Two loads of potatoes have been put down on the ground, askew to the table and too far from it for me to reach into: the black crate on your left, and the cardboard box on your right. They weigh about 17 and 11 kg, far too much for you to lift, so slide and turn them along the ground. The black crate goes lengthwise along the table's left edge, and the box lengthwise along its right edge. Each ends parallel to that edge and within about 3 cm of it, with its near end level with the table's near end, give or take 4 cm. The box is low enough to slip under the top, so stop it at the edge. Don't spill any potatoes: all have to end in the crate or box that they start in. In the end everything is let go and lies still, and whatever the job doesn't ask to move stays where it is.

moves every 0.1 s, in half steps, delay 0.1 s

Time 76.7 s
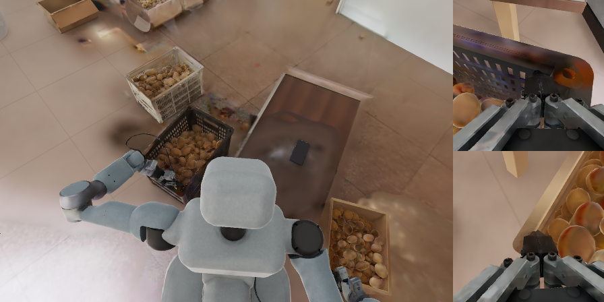C560 R625835282483581556595499531000e584709208 L449814377575563481475500403000e372714321

R424506508502492512500 L563488456494512489500
R500500500500500500500 L500500500500500500500
L500500500
R501502497 L513500493
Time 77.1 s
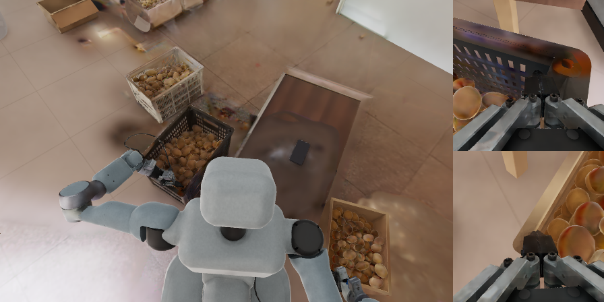C560 R625835282484581556595499530000e583709207 L448814377575564481475500403000e372714321

L506500498
hold
hold
hold
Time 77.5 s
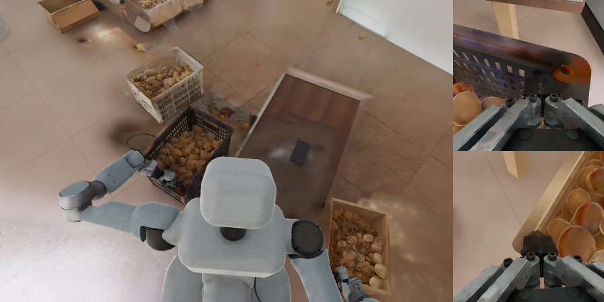C560 R625835282482581556595499531000e584710208 L449814377575563480475500403000e372714321

R480502503499496504500 L518498485497504499500
R462502507501492508500 L535496473496506495500
R448502508501490510500 L542492468497508492500
R436500510502490512500 L554486460496510489500
R433500509502490512500 L556486459496510489500
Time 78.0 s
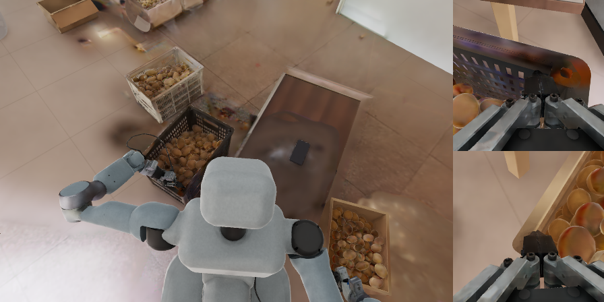C560 R625835282482581556595500531000e584710208 L450814376575564480475500403000e372714321

R431500510502490512500 L557486458494510489500
R431500510502492512500 L559486458494512489500
R430500512502492512500 L559486458496512489500
R430500512502492512500 L561484457495512487500
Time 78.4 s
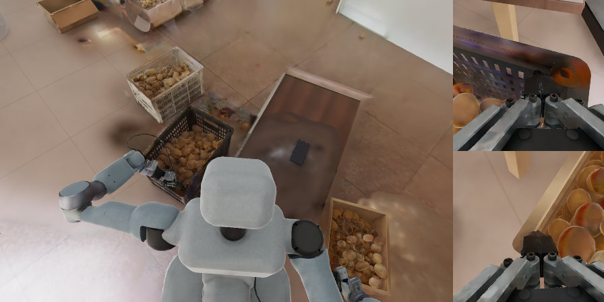C560 R624835282482581556595500531000e584709208 L450814376575564481475500403000e372714321

R500500500500500500500 L500500500500500500500
hold
R503502497 L497500499
hold
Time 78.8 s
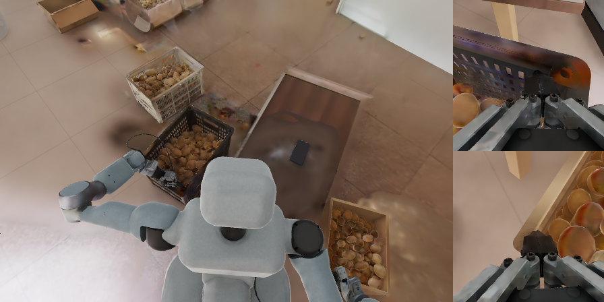C560 R624835282482581556595500531000e584709208 L450814376575564480475500403000e372714321

hold
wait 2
R484502503499498503500 L516496486499504496500
R467502508498498507500 L529494475497506492500
R452500509499496509500 L541488466497508491500
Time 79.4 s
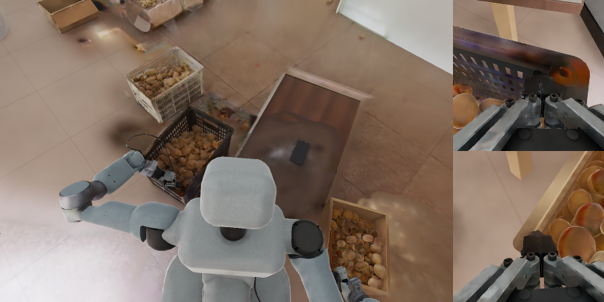C560 R624835282481581556595500531000e584709208 L450814376575563480474500403000e372714321

R440500511501492510500 L553484458496510489500
R440498511501492510500 L555484457495510487500
R436498510502492512500 L559484456495512487500
R436498510504492511500 L559484458495512487500
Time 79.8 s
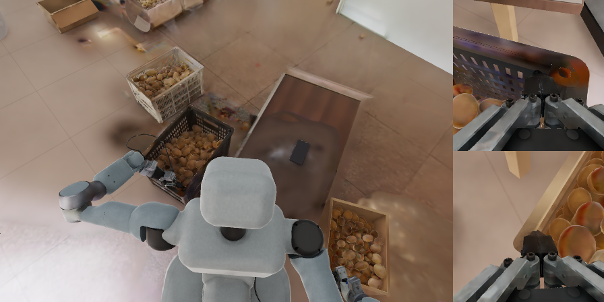C560 R624835282482581555595500530000e584709207 L450813376575563480475500403000e372714321

R436498512504492511500 L560484455495512487500
R434500513502492512500 L560484455495512487500
R434500513502492512500 L563484456495510487500
R434500513502492512500 L565484456495510487500
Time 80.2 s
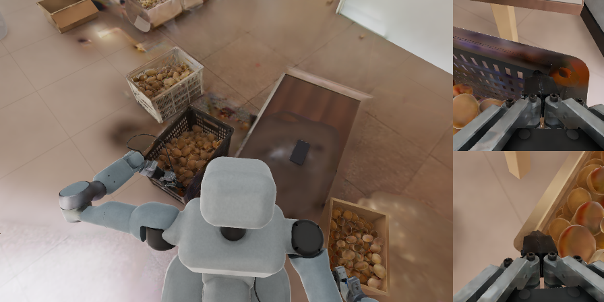C560 R623835282483581556596500529000e583709207 L450813376575563480474500403000e372714321

R433500513502492512500e504490501 L564484454496512489500
R433498513502490512500e506490500 L564484454496512489500
R433498513502490512500 L562484455496510489500
R431500516504492511500 L565484456496510489500
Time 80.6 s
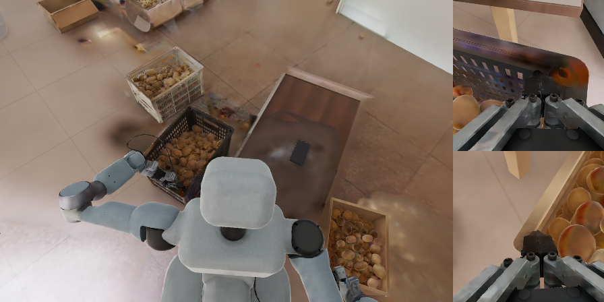C560 R623835283483581556596500529000e583707207 L451813375575563480474501403000e372714321

R433500515504492511500 L565484456494510489500
R435500515502492512500 L561486457494510489500
R435500515502492512500 L557488458496510489500
R433500515502492512500 L557488458496510489500
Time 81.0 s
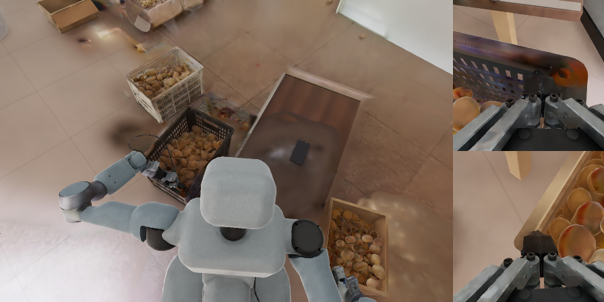C560 R622835283484581556596500528000e583707207 L452813375576562480474500403000e372714321

R434500517504492511500e506492500 L559488458496510489500
R432498518505492513500e507492502 L561486457496510489500
R429498517503492514500 L561486457496510489500
R430500518503492514500 L563486456496510489500
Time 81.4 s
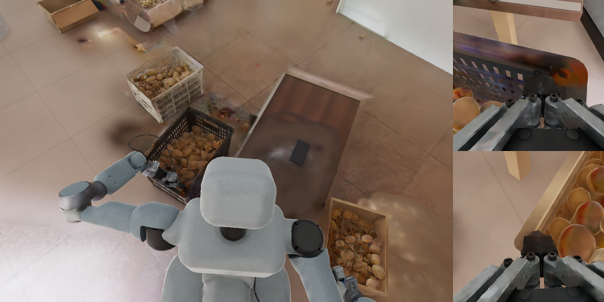C560 R621835283484581556596500527000e583706207 L453813375576562480474501403000e372714321

R430500518504492511500 L565486456496510489500
R430498518504492511500 L567486455496510489500
R430498518505492513500 L567486455496510489500
R430498518503490514500 L567486455494508489500
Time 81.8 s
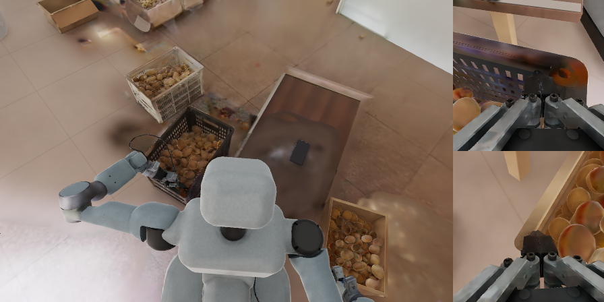C560 R621835283485581556596499526000e582706207 L453812374576562480474501404000e372714321

R500500500500500500500 L500500500500500500500
L500500500
R501500497 L501498497
L488502502
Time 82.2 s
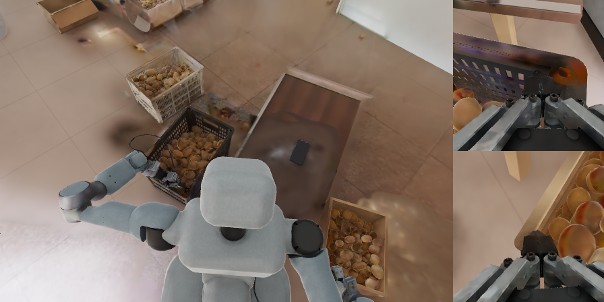C560 R621835283485581557596500526000e582706207 L453812375576562480473501404000e372714321

L491502503
hold
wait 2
R503508497 L501510508499496503500
R507514495498498501500 L503518516498494505500
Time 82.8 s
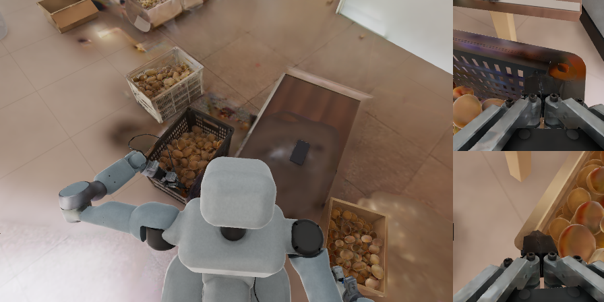C560 R621834283484581557596500527000e583706207 L452812375576562480474501404000e372714321

R484512502497496503500 L523510498497498499500
R462506505498494507500 L541496477498504494500
R447504506501494508500 L544490468497508492500
R435502508502492512500 L547486466497510491500
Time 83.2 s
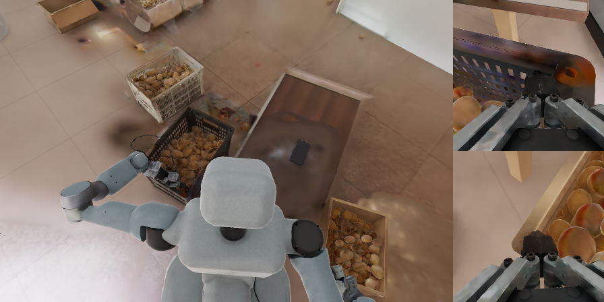C560 R621835284483581557596500528000e584707207 L454814375576563481475500403000e372715322

R432502507502492512500 L550484467496510489500
R431502508500492513500 L554484466496510489500
R431502508500492513500 L554484466496510489500
R429502510502492512500 L556484465496510489500
